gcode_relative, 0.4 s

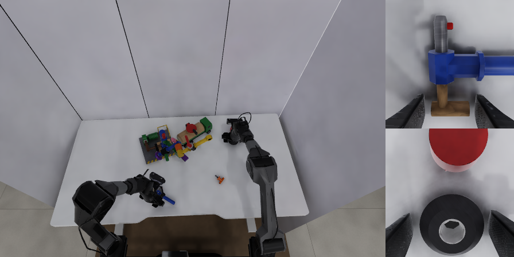R 530 -237 16, 25 0 -97, 2 -100 0, 73. L 190 170 15, -2 -4 -100, -50 -87 5, 48. Camera -105 -28 1071, 56 1 -83, 2 -100 -1

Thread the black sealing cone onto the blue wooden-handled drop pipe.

T1 G91 G1 X0.7 Y0.1 Z-0.1 A0.1 B0.1 C0.2 S53.8
T2 G91 G1 X-0.1 Y-0.2 Z-0.1 A0.2 B-0.1 C-0.1 S29.7
